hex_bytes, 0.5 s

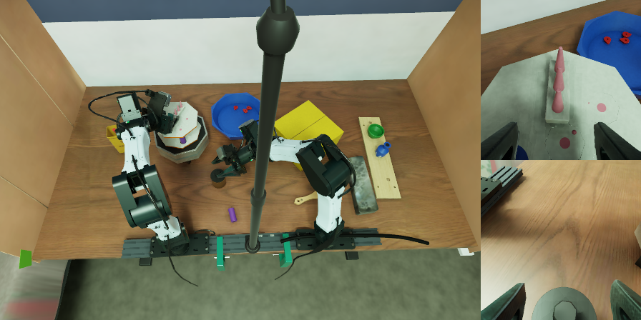R -84 878 434, -85 44 -30, -33 1 94, 55. L -256 778 595, 33 61 72, 91 -1 -41, 52. Camera 992, 0 88 47, 100 0 0

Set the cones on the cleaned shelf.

8008008008008008006F07F68037FB80B80580078F
